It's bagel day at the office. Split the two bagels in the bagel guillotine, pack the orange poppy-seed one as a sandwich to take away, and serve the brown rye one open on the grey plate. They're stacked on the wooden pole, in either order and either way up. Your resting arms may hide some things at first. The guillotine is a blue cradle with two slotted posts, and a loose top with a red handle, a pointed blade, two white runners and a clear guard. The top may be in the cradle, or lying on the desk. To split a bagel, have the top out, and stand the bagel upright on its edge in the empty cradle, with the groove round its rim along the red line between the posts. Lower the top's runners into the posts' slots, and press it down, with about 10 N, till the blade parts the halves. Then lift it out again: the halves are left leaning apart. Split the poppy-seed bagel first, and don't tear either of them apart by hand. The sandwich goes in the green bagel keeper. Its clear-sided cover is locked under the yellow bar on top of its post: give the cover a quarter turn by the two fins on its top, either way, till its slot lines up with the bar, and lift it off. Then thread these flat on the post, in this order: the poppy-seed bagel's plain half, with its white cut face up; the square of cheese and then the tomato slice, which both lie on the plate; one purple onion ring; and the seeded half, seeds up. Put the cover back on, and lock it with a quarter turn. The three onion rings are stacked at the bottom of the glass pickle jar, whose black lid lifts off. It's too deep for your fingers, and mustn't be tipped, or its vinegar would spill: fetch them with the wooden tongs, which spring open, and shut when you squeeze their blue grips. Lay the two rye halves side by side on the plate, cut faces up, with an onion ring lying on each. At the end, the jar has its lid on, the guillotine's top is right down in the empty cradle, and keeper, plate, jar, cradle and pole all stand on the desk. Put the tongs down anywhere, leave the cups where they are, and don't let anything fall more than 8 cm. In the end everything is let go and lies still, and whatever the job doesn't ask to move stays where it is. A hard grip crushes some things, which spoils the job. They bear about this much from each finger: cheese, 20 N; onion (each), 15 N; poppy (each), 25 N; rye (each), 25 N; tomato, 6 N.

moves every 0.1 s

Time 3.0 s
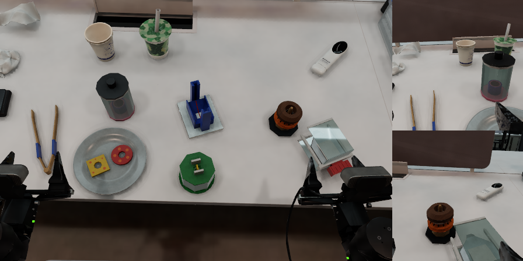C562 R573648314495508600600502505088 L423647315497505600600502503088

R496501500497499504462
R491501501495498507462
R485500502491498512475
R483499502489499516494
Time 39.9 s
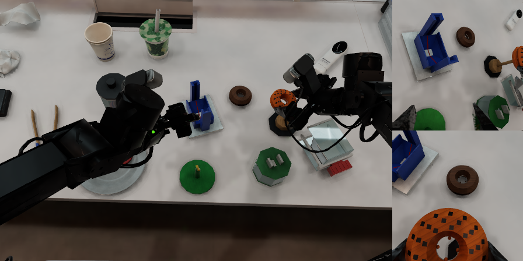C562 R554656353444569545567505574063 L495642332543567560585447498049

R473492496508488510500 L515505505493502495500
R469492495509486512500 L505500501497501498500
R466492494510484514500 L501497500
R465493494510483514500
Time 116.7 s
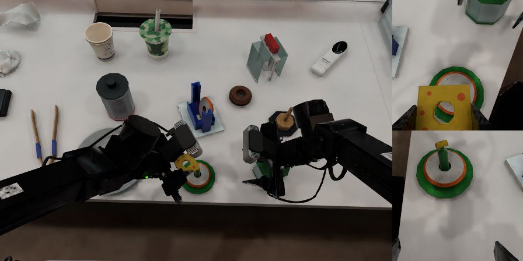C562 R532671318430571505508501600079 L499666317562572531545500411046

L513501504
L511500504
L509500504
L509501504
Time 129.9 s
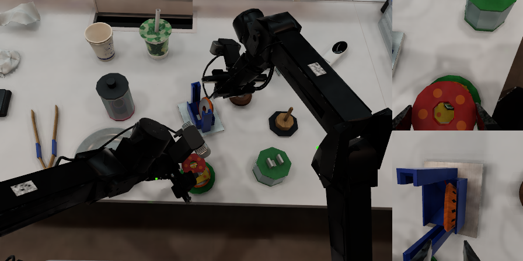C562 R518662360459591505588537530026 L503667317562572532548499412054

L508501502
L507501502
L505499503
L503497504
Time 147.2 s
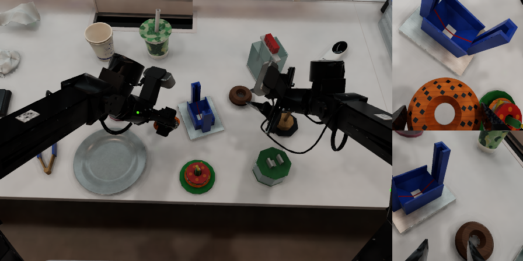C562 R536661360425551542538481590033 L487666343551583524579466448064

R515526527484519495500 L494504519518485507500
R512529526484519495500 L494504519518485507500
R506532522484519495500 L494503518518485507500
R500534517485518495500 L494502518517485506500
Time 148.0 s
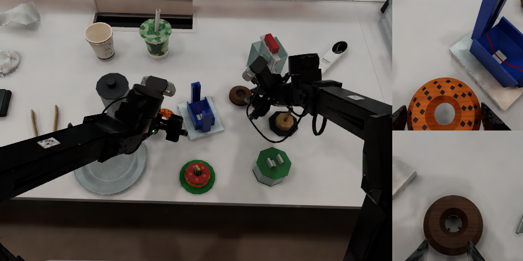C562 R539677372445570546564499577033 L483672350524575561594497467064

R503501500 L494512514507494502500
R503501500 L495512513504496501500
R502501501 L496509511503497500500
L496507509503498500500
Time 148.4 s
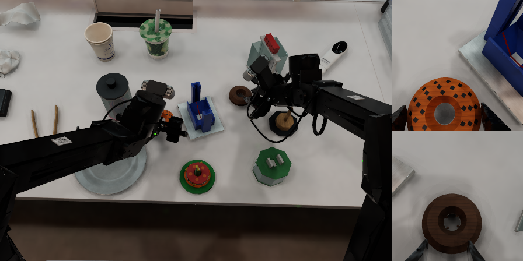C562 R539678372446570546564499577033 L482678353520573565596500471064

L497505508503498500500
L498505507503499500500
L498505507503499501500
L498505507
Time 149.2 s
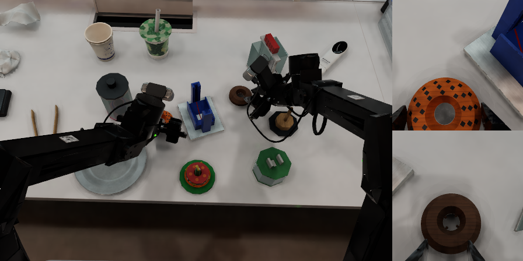C562 R539678372446570546564499576033 L481682355519572566596500472064

L498498504
L499498504
L499498504
L498498504
L499499503
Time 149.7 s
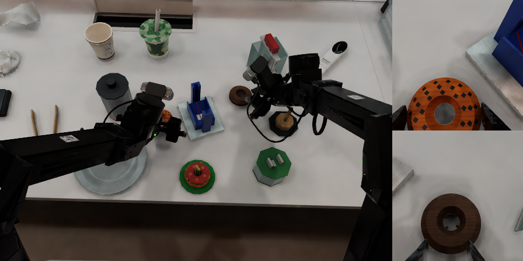C562 R539678372446570546564499576033 L481682355519572567596501472064

hold
hold
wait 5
L500504500501500499500
L500507500502500499500
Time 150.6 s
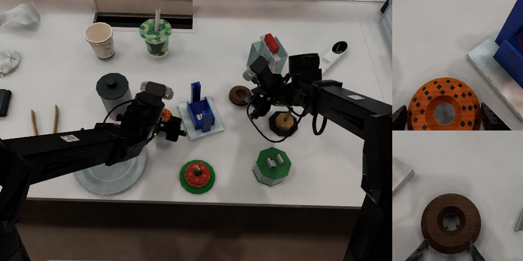C562 R539678372446570546564499576033 L481682356519570568596501473064

L500509499502500499500
L500509499
L500508500
L499509499
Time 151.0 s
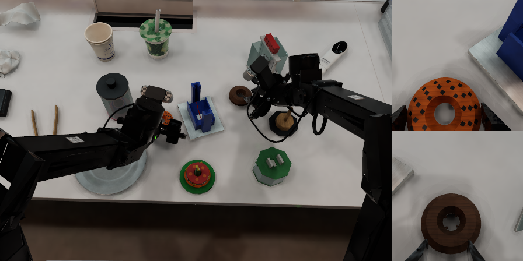C562 R539678372446570546564499576033 L481685356519569570596501473064

L499507499
L499504499
L500502499
L500502498
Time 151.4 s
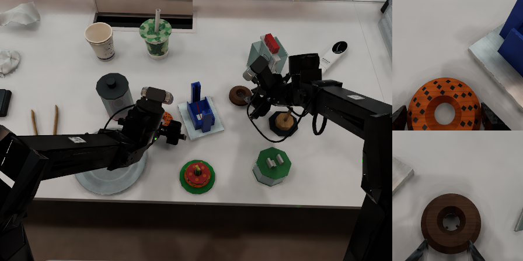C562 R539678372446570546564499576033 L481686356519569570596501473064

L499502499
hold
hold
hold
R500500499500500500540 L500500499500500500517
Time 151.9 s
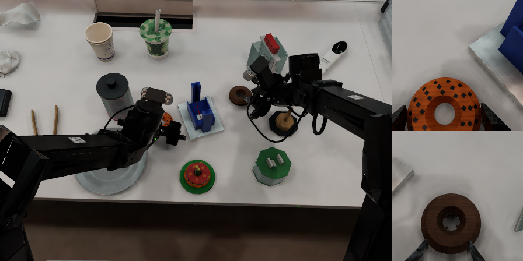C562 R539678372446570546564499576033 L481686356519569570596501473064

R500500499500500500540 L500500499500500500517
R495507504501500500537 L499495494500500500511
R490514509501501500518 L497490490
R487518513501501499507 L498480485499500496500
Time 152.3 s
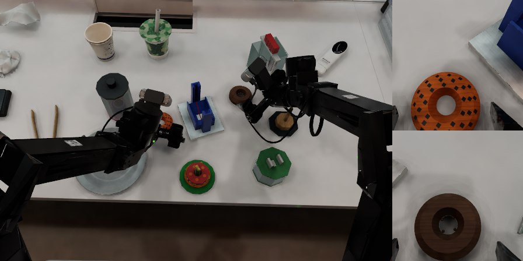C562 R538682374447571547565499576082 L480684354519569570596501473080

R484516514 L499476483497499493500
R490508510 L501484488496500494500
R496502505 L508489496494500492500
R499497503 L513491500493500490500
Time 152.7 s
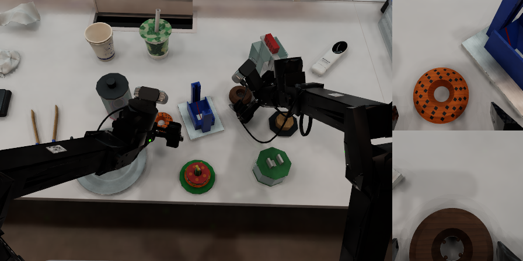C562 R534685376447571547565499576083 L481678351525570567596492474080

R500498503 L515487503494500489500
R500499502 L509493501495500493500
R500499502 L507495500495500494500
L507495500495500494500
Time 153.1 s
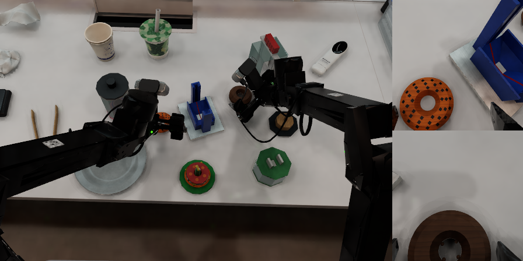C562 R534685377447570547565498576083 L484675352531571564595482475080

L509494501496500493500
L508495501496500494500
L507496501496500495500
L507496501496500495500
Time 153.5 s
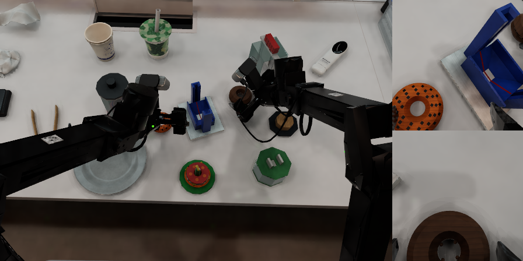C562 R534685377447570547565498576083 L486673353535570562594475476080

L507496500497501495500
L505498499497501496500
L503499499
L502499499
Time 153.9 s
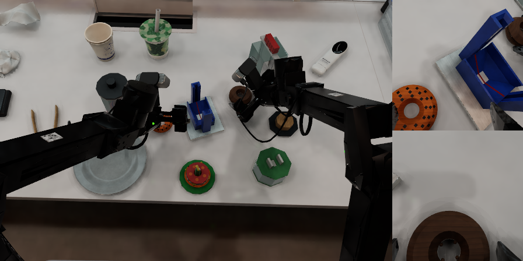C562 R534685377447570547565498576083 L487672354537570561593471477080

L502500499
L502500499
hold
hold
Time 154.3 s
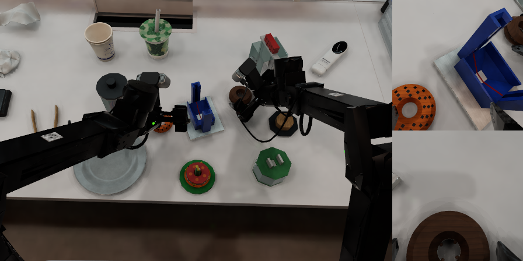C562 R534685377447570547565498576083 L488672354538571560593470477080

hold
hold
R500500500500500500476 L504494501498500497468
R500500500500500500476 L508489502495500494468
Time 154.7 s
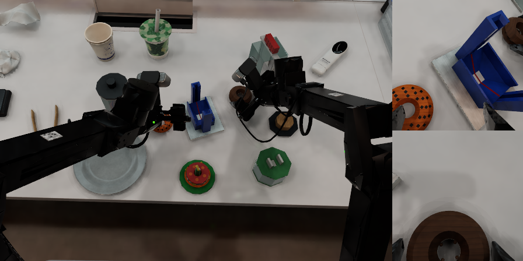C562 R534685377447570547565498576068 L489671354540571559592467477060

R500500500500500500486 L512481502491499489481
L514477501488499487500
R500493499500499501500 L515475501486500485500
R500486499 L514475500485500485500
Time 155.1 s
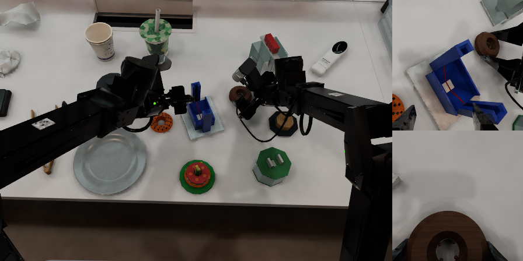C562 R534685377447570547565498576063 L494662356550570552586452482049

R496477497501494507506 L514476500485500485500
R492468495502490513500 L515475500485500485500
R488467492503487517500 L518476500485500484500
R484470488503486518500 L519477501485499484500
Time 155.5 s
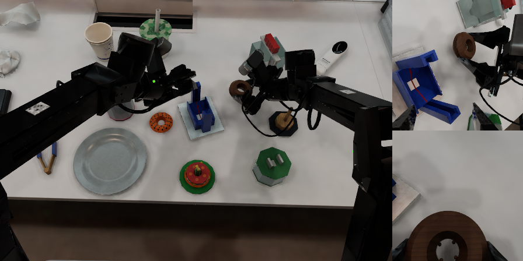C562 R533676376433561542557507582063 L500651358565566539573432494049

R480472486504485518500 L523487503486499485500
R478472485504485518500 L527495505486500485500
R478473484504486517500 L518501503490500490500
R478474484504486518500 L508499500496500495500
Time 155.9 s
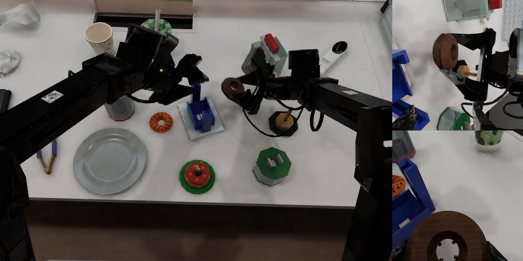C562 R527669372417546533543513589063 L507650359573561531562422506049

R479476484503487517500 L503495500
R482479486503488515500 L502495500
R486484488502490512500 L502496500
R490491491501494507500 L502497500
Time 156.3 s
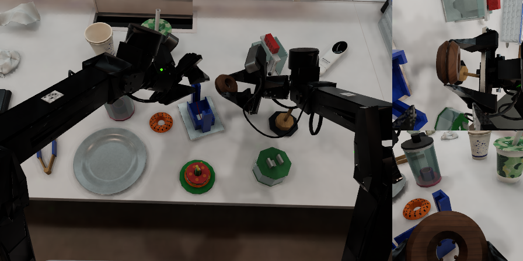C562 R521661368407528523528516595063 L507650360574560531561421507049

R492493492500495506500 L502497499
R492493492500495506500 L501497499
R492492492500494507500 L500498500
R493493492500494506500
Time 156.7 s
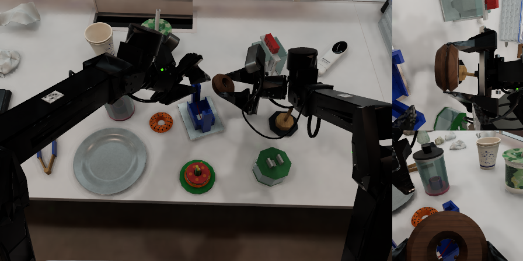C562 R519659367404521519523517596063 L508650359574560531561421506049

R493493493500495506500
R493493493500495505500
R494494493500495505500
R496496494499497503500
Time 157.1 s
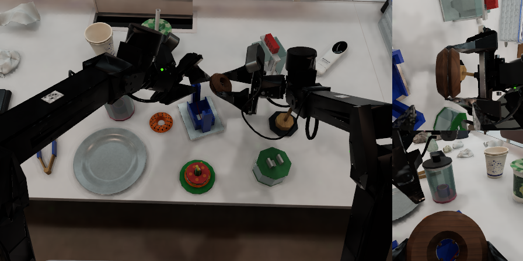C562 R517657365402516515518517597063 L508649359574560531561421506049

R498498496
R498500497
R498499497
R499500497
R499500497
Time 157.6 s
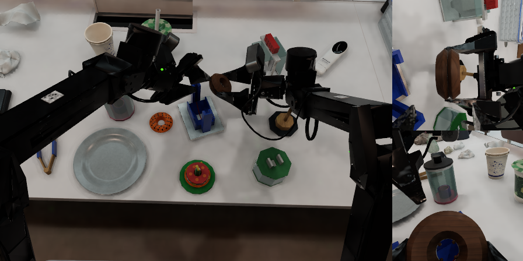C562 R517657365402515515517518597063 L508649359574560531561421506049

R499499497
R499499498
hold
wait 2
L504502502
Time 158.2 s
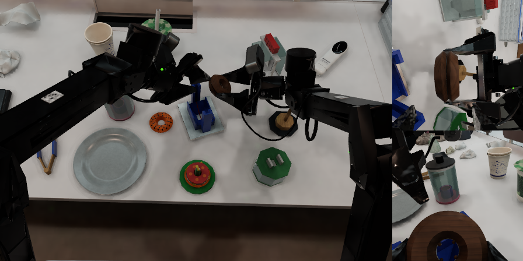C562 R517657364402515514517519597063 L508649359574560531561421506049

L508505503500501500500
L512511505
L513516505497501500500
L512515505
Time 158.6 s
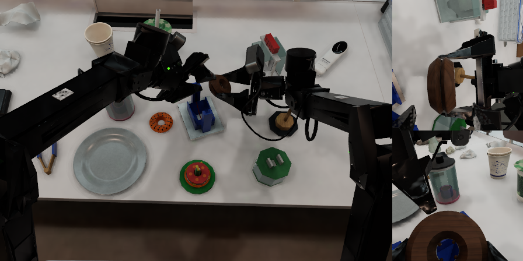C562 R517657364402515514517519597063 L511651362575559530561421505049

L507509503
L506508501
L507509502
L507511502
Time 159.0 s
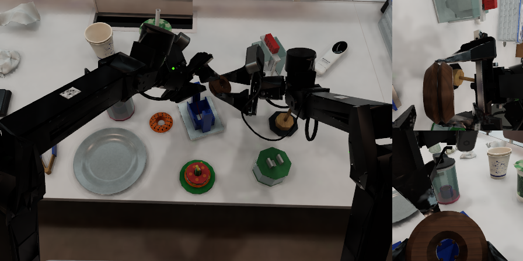C562 R517657364402515514517519597063 L513652362576558530560420505049

L507511502
L507510503
L506510504
L503509503
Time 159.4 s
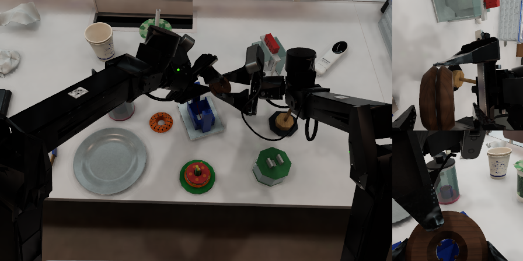C562 R517657364402515514517519597063 L516654363576558529560420505049

L501507502
L500505501
L500506501
L500505500
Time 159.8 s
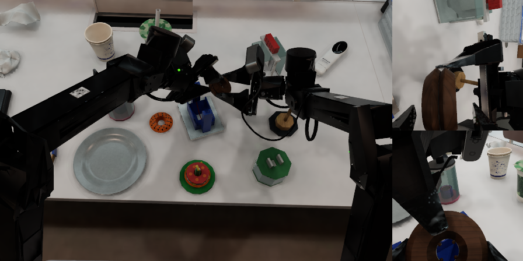C562 R517657364402515514517519597063 L516655363575559529560420506049

L500503500
hold
hold
L500501500500500500472
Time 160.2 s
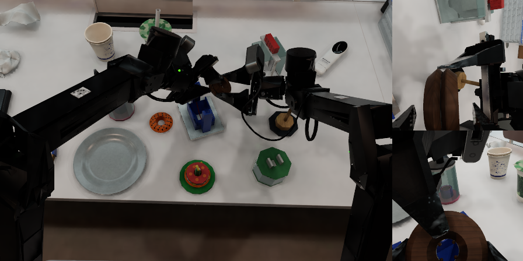C562 R517657364402515514517519597063 L516655363575559529560421506043

L500501500500500500472
L500501500500500500484
L500500500500500500495
L500500500500500500495
L500500500500500500495
L500500500500500500505
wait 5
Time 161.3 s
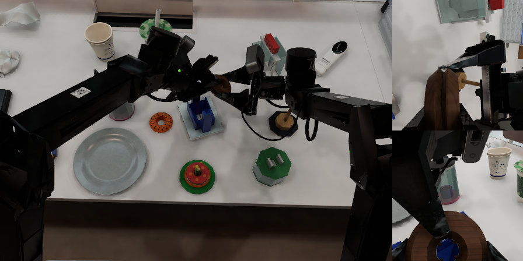C562 R517656364402515514517518597063 L516655363575559530560421506027

R500500500500500500521
R500500500500500500521
R508499499500500500513
R517498498
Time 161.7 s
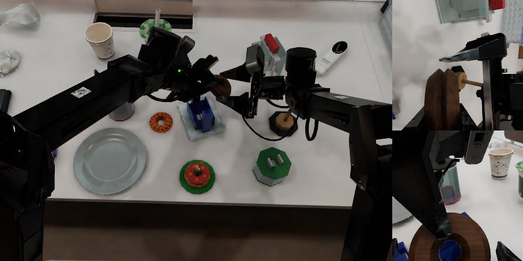C562 R517656364402515513516519597083 L516656363575559529561421506027

R529496498 L496497498
R537496499 L492494496
R528497499 L492491497
R526494505500502498500 L492488498503499503500
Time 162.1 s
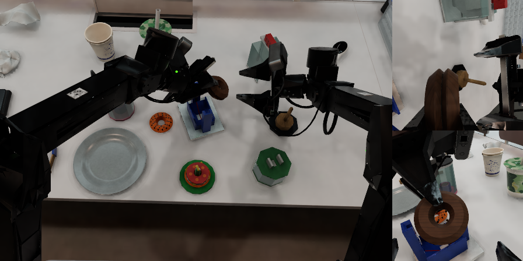C562 R529654364402515515517519597083 L514656363574560529561421507027

R528491511499504496500 L493490497504497508500
R526492510498504497500 L494492497504496508500
R523498510496509494500 L495492497505495511500
R518501511494514491500 L494493499507493514500
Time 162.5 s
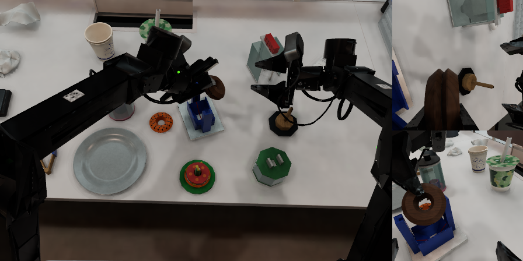C562 R538651369405521522526519595083 L512654362565567536570429508027

R518498515494517488500 L494493498508491517500
R519495517494518488500 L495492498508491518500
R521498518493519488500 L494493498508491518500
R521498518493520489500 L492494498507490518500
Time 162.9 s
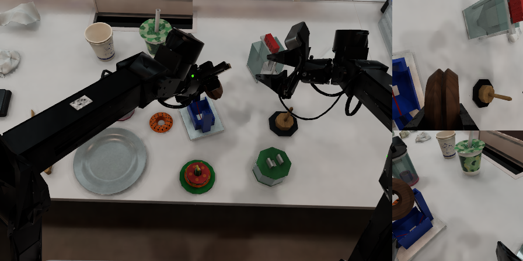C562 R543649374414534537545519587083 L512652361547575547581443509027

R520498519493520489500 L491497498507490519500
R520498519493519489500 L492498499507490519500
R519498520493519488500 L492500498507490519500
R518499519493519488500 L491500497507489519500
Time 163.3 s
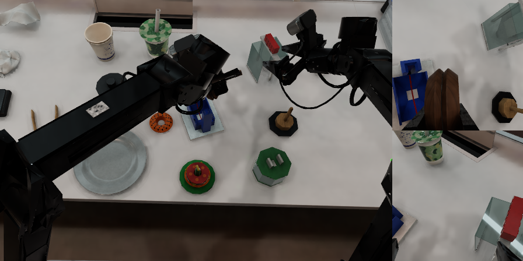C562 R550647382433551554569515571083 L511651359522578558592464515027

R516500519493519488500 L491498498507489519500
R517502520493519489500 L491498498507489519500
R512504513495513493500 L490499499504492513500
R510509512495512493500 L490499498504493512500
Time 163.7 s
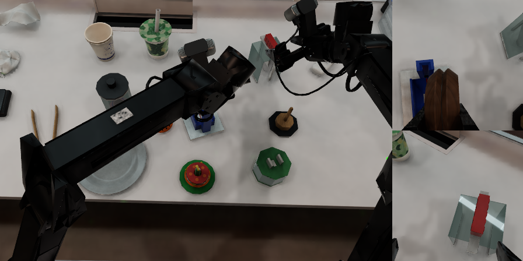C562 R554646388450560562582509557083 L510651358502577564596480521027

R509509513495512493500 L491498499505493512500
R510508514495513493500 L492498499506492513500
R507507509496508495500 L493499498503495509500
R506509507497507496500 L492498499503495508500
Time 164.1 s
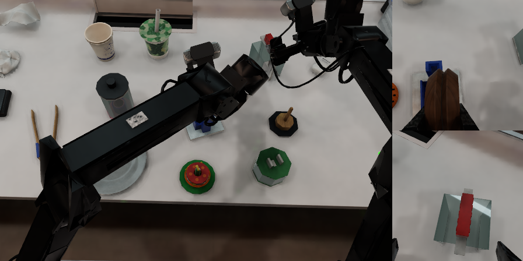C562 R555647391461565565588505548083 L510652357491574567596489526027

R504509507497507496500 L492497501504495508500
R505509508497508495500 L493499500504495509500
R505508508497508495500 L493500499503495509500
R504509508497508495500 L493498500504495509500
